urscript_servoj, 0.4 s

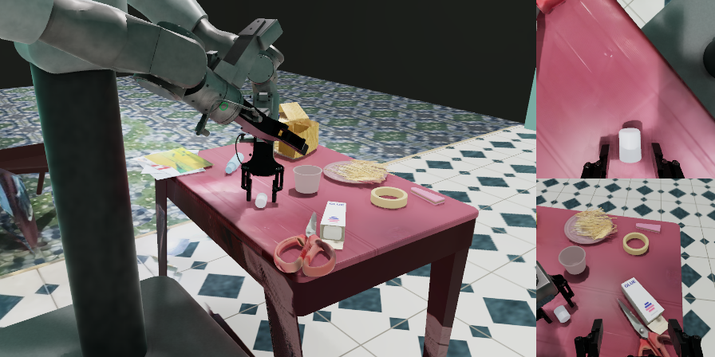R joints -60 16 1 -126 7 11 -2, 252 -234 188, 80 11 -59, 14 -99 1, 70. L joints -47 1 94 -44 5 -4 -56, 317 -71 18, -27 -30 -92, -75 66 0, 45. Camera -217 -855 429, 54 76 -37, 82 -58 0
servoj([-1.0483, 0.2797, 0.0127, -2.2009, 0.1191, 0.1860, -0.0426]) # right
rq_move(0) # right
servoj([-0.8217, 0.0139, 1.6325, -0.7648, 0.0903, -0.0635, -0.9772]) # left
rq_move(91) # left

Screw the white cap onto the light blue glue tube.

servoj([-0.8205, 0.0151, 1.6325, -0.7686, 0.0910, -0.0617, -0.9762]) # left
rq_move(255) # left
